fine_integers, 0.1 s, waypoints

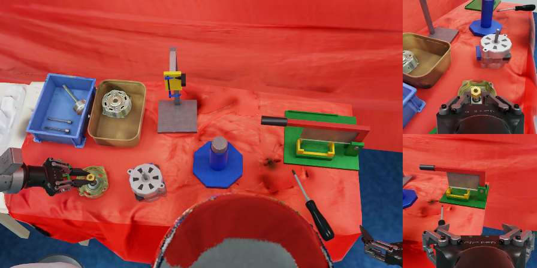R 297 -343 141, 78 23 -58, 26 -97 -3, 102. L 360 358 42, 32 -67 -66, -91 -42 -1, 20. Camera -33 21 1107, 46 5 -89, 12 -99 0
29732,-34280,14051,-26491,-3292,-13634,10180,35965,35785,4229,21297,-13602,9629,2000

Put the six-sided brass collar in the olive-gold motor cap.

29732,-34280,14051,-26492,-3292,-13634,10180,36006,36031,2431,21353,-13548,9584,0
